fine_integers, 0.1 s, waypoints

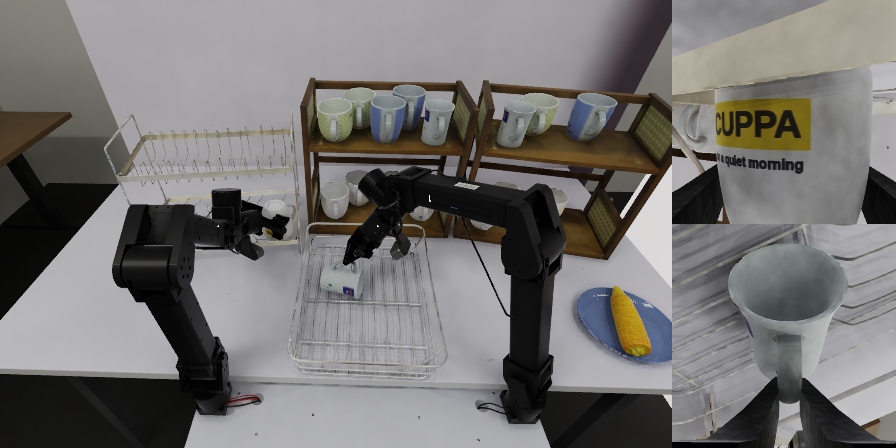R 265 39 100, -11 56 -82, -90 29 32, 13. L 423 230 102, 79 -45 -42, 49 87 0, 75. Camera -322 50 704, 76 2 -65, 2 -100 0
26494,3872,10038,-15453,23334,8082,1306,42280,22952,10210,5156,19495,-3320,7532

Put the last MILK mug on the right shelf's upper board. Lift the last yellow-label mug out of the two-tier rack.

26494,3872,11038,-15529,23373,7979,0,42280,22952,11210,5220,19413,-3231,3490
